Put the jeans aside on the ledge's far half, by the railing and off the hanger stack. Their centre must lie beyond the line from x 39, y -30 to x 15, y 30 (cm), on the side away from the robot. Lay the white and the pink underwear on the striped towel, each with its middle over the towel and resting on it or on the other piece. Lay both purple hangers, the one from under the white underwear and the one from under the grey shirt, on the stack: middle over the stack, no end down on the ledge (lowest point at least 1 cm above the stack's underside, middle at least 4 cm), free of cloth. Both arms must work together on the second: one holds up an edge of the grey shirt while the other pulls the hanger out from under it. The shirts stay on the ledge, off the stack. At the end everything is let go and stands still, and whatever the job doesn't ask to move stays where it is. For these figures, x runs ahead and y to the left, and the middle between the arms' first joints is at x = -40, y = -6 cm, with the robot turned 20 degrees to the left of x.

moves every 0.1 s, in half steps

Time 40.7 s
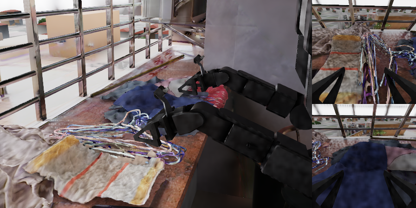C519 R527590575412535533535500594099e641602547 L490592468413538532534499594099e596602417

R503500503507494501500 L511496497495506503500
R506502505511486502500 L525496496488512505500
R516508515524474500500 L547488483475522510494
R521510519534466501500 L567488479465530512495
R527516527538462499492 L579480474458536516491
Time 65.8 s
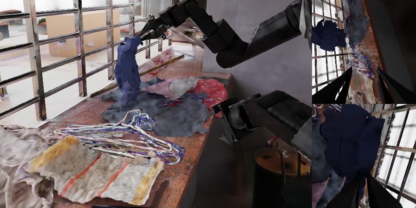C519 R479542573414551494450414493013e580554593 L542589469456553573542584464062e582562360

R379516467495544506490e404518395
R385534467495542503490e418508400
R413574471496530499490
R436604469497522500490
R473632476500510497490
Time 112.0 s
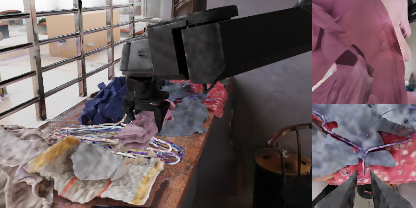C519 R558609616476597508531500595030e637527620 L495584449505599511592499462059e524511383

L447520382499494501490
L459560414499494501490e520544475
L474600442499492499490e507566493
L496620475500496494490
L497612489
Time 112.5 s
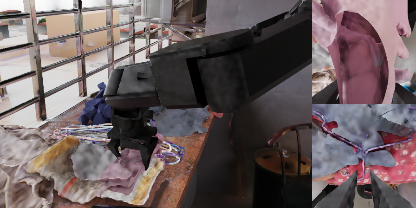C519 R558609616476597508531500595030e637527620 L488602431503599510593501464059e529520378

L496584510
L499564513
L496534504499500499515
L496514504499500499515
L496506507500500500514
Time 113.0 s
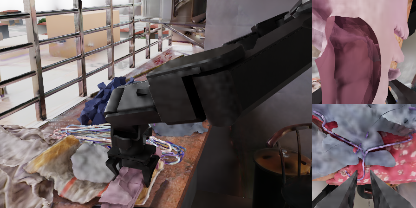C519 R558609616476597508531500595030e637527620 L488612431504599511594500465070e527525380

L498506509
L499506507
L499506507
L500506506
L500504503
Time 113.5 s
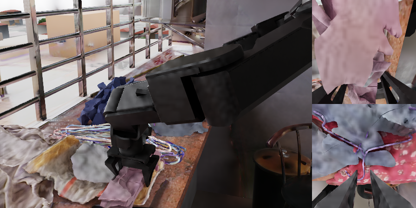C519 R558609616476597508531500595030e637527620 L487612432504599511593500465072e527526381

L501504501
L501504501
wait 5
R500506500
R500512500
R500512500
R503518497
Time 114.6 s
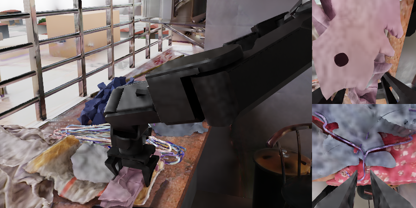C519 R557610616475596508531500595030e637528620 L487612432504599510593500464072e527526381

R504522498
R506520500
R507520501
R504520501
R506524503
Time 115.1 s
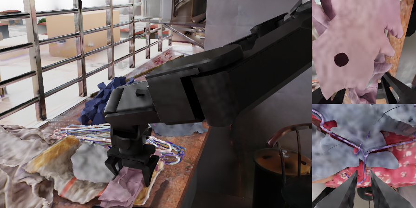C519 R557612616475596508531500595030e637529620 L487612432504599510593500464072e527526381

R506526500
R506524503
R506524503
R506524503
R507524501
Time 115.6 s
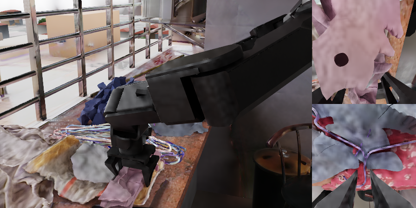C519 R557615616475596507531501595030e636530619 L487612432504599510593500464072e527526381

R507526501
R507528501
R500500500500500500500
R500500500
hold
hold
